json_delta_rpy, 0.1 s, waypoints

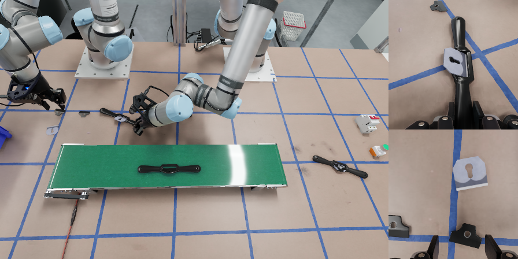R 325 -496 47, 2 -1 -100, 5 -100 1, 55. L 379 -172 15, -28 -61 -74, -91 41 1, 25. Camera 808 13 706, -50 7 -86, 3 100 6

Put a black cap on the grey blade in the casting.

{"right": {"position": {"x": -1.3, "y": -11.2, "z": -1.1}, "rotation": {"roll": 0.7, "pitch": 1.3, "yaw": -13.9}, "grip": 0.63}, "left": {"position": {"x": 0.7, "y": 0.4, "z": 0.6}, "rotation": {"roll": -0.1, "pitch": -0.2, "yaw": -0.4}, "grip": 0.00}}
